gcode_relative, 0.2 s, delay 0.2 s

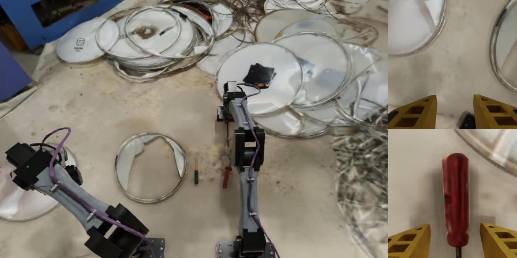R 574 -150 25, 31 0 -95, -2 -100 0, 47. L 154 392 224, 27 16 -95, 45 -89 -2, 32. Camera -116 -5 945, 56 1 -83, 3 -100 1

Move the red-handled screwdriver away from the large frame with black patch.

T1 G91 G1 X0.9 Y0.1 Z-8.3 A0.0 B0.1 C-0.1 S47.9
T2 G91 G1 X0.0 Y0.0 Z0.0 A0.0 B0.0 C0.0 S31.7
